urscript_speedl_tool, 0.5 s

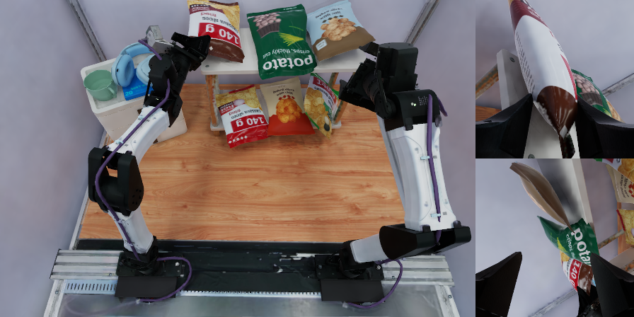R 282 507 562, 14 46 88, -34 85 -39, 82. L -115 550 722, 26 -22 94, 54 -78 -33, 48. Camera 953, -2 86 51, 100 2 0

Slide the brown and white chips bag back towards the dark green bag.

speedl(in_tool([0.000, 0.000, 0.000, 0.00, 0.00, 0.00]), a=5) # right
rq_move(1) # right
speedl(in_tool([-0.019, 0.035, -0.039, 0.00, 0.00, 0.00]), a=5) # left
rq_move(126) # left
